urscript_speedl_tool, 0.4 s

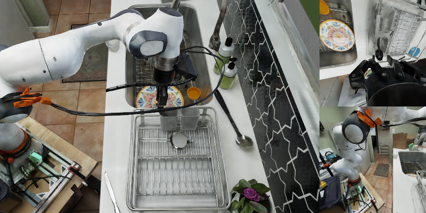R 3 787 480, -9 95 -30, 9 -29 -95, 50. Camera 965, 0 86 51, 100 0 0

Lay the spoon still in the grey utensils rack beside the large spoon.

speedl(in_tool([0.009, -0.001, 0.026, -0.01, -0.01, -0.01]), a=5)
rq_move(112)
